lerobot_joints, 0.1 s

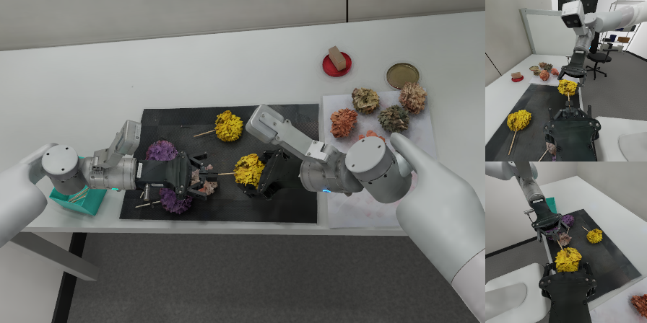R joints 61 50 -78 -86 58 18 37, 493 -42 114, 23 81 -55, 95 -31 -6, 49. L joints -65 40 89 -69 -66 -8 -51, 487 32 117, 12 -95 -29, -99 -14 6, 1. Camera 155 -205 853, 43 22 -88, 10 -98 -19
{"right_j1.pos": 61.5, "right_j2.pos": 50.1, "right_j3.pos": -77.9, "right_j4.pos": -86.0, "right_j5.pos": 57.9, "right_j6.pos": 17.7, "right_j7.pos": 36.6, "right_grip.pos": 69, "left_j1.pos": -64.7, "left_j2.pos": 40.1, "left_j3.pos": 89.2, "left_j4.pos": -69.5, "left_j5.pos": -65.5, "left_j6.pos": -7.9, "left_j7.pos": -50.6, "left_grip.pos": 1}

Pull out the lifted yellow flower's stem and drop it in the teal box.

{"right_j1.pos": 61.5, "right_j2.pos": 50.1, "right_j3.pos": -77.9, "right_j4.pos": -86.0, "right_j5.pos": 57.9, "right_j6.pos": 17.7, "right_j7.pos": 36.6, "right_grip.pos": 8, "left_j1.pos": -64.8, "left_j2.pos": 40.3, "left_j3.pos": 89.1, "left_j4.pos": -69.4, "left_j5.pos": -65.6, "left_j6.pos": -8.0, "left_j7.pos": -50.8, "left_grip.pos": 0}
